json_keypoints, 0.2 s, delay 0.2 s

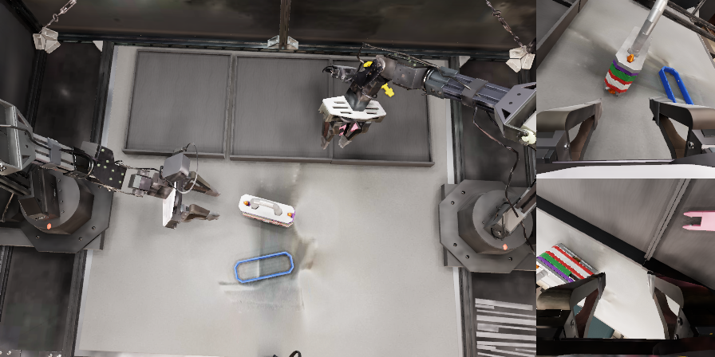R 159 -121 78, -46 35 -82, 21 -86 -48, 43. L 14 133 59, -12 -87 -47, -92 -8 39, 48. Camera -164 10 1061, 23 1 -97, 5 -100 0
{"right": {"points": [214.0, -162.4, 176.4, 152.8, -93.8, 93.1, 165.8, -148.0, 63.0]}, "left": {"points": [28.6, 237.9, 115.2, -17.5, 130.2, 72.3, 45.3, 135.8, 45.5]}}

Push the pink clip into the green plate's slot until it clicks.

{"right": {"points": [221.1, -178.2, 174.9, 178.5, -106.4, 82.9, 173.2, -166.7, 60.8]}, "left": {"points": [39.2, 217.8, 94.1, -15.5, 110.2, 62.3, 51.7, 101.7, 50.1]}}
